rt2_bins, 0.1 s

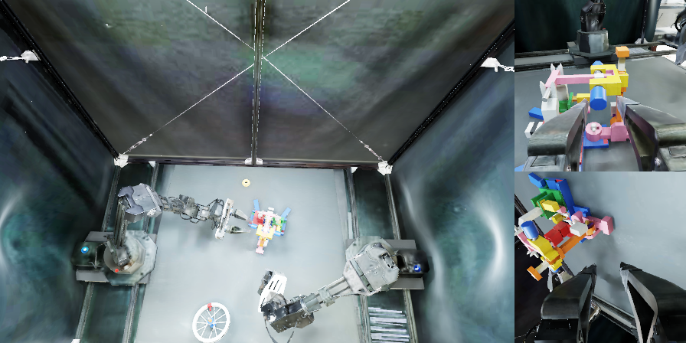R -60 -53 121, 69 8 -72, -70 35 -62, 21. L 111 12 121, -25 -97 0, -97 25 2, 30. Camera -202 5 1269, 43 -2 -90, 2 -100 3

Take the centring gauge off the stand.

0 128 128 128 128 128 128 160 129 130 128 128 128 128 127
